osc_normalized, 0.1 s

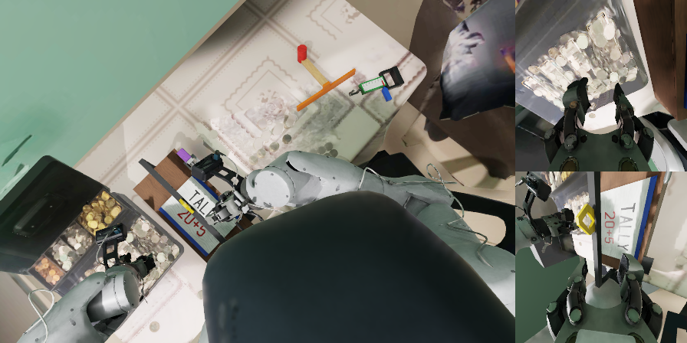R 254 100 202, -3 66 -75, 37 -69 -62, 56. L 207 336 87, 21 0 -98, 0 -100 0, 42. Camera 190 20 1054, 15 -5 -99, -32 -95 0

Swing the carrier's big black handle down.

[-0.005, 0.010, -0.002, 0.008, 0.008, 0.010, 0.09, 0.000, 0.000, 0.000, 0.000, 0.000, 0.000, 0.31]
